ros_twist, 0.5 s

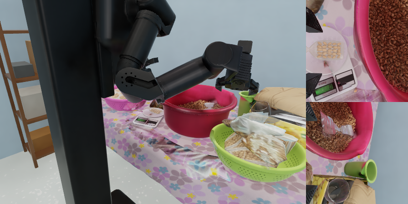R 264 -446 283, 76 31 -57, 36 -93 -3, 103. L 271 59 143, 1 -43 -90, -100 -3 0, 73. Camera -540 -741 542, 67 65 -37, 70 -72 0

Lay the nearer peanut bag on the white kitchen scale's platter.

right_twist: {linear: {x: 0.000, y: 0.000, z: 0.000}, angular: {x: 0.00, y: 0.00, z: 0.00}}
right_gripper: {position: 0.103}
left_twist: {linear: {x: -0.007, y: 0.026, z: 0.044}, angular: {x: 0.00, y: 0.00, z: 0.00}}
left_gripper: {position: 0.074}
